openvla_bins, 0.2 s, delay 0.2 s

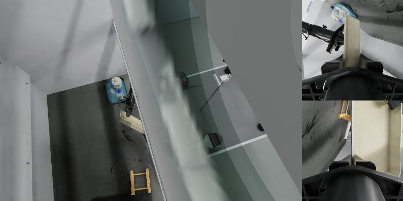R -162 103 1183, -18 96 -23, 33 -16 -93, 5. L -38 202 1112, -74 -50 45, -50 86 14, 31. Camera 1325, 0 -39 -92

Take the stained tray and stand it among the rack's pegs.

129 128 128 127 128 128 108 128 128 128 128 128 128 0
